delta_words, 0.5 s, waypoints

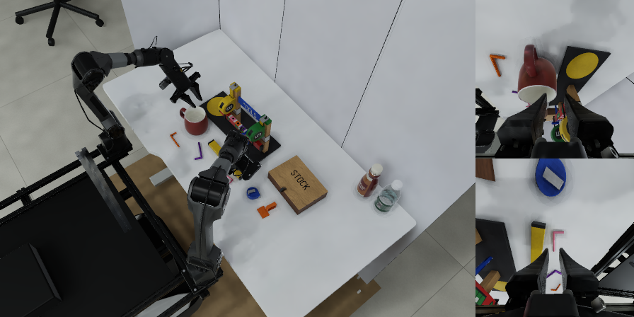R -24 1231 709, -12 99 12, -64 1 -77, 18. L -151 1177 972, 47 86 -20, 61 -15 77, 30. Camera 1291, 0 85 52, 100 0 0

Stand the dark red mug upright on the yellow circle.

R right 3 down 5 away 2 cw 1 close 1 L away 1 tipaway 0 open 1
